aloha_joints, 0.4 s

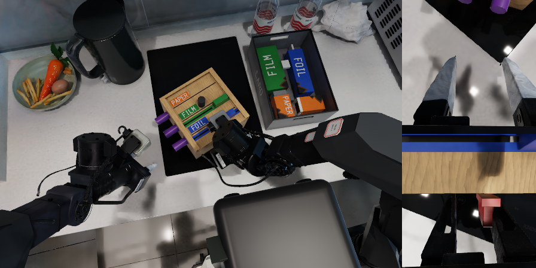R joints 47 111 -55 -6 -25 17, 320 -64 65, 48 17 -86, 34 -94 0, 24. L joints -25 94 -44 -7 -11 28, 322 144 107, 34 -47 -82, -80 -59 1, 41. Camera 162 40 743, 29 -7 -96, -24 -97 0
[-0.432, 1.637, -0.762, -0.129, -0.188, 0.489, 0.41, 0.820, 1.939, -0.962, -0.110, -0.432, 0.294, 0.24]

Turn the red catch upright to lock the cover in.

[-0.432, 1.637, -0.762, -0.129, -0.188, 0.489, 0.42, 0.801, 1.938, -0.938, -0.127, -0.415, 0.283, 0.00]
